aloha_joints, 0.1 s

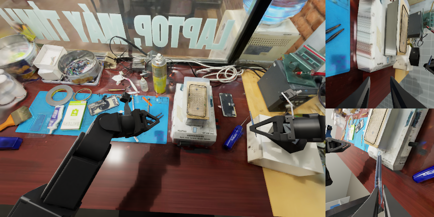R joints 16 56 5 -112 -94 6 56, 385 -255 216, 23 74 -63, 27 -67 -69, 7. L joints -4 -18 -21 115 68 27 -57, 424 57 172, 34 -75 -57, -1 -60 80, 31. Torso joints 20. Base. Camera 218 24 630, 49 0 -87, 1 -100 0
[-0.069, -0.316, -0.375, 2.015, 1.191, 0.477, -0.994, 0.31, 0.287, 0.972, 0.095, -1.956, -1.636, 0.098, 0.971, 0.07, 0.020, 0.000, 0.000, 0.000]

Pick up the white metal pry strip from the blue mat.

[-0.059, -0.324, -0.397, 2.034, 1.101, 0.643, -1.026, 0.32, 0.335, 1.040, 0.039, -1.991, -1.604, 0.004, 0.987, 0.00, 0.020, 0.000, 0.000, 0.000]
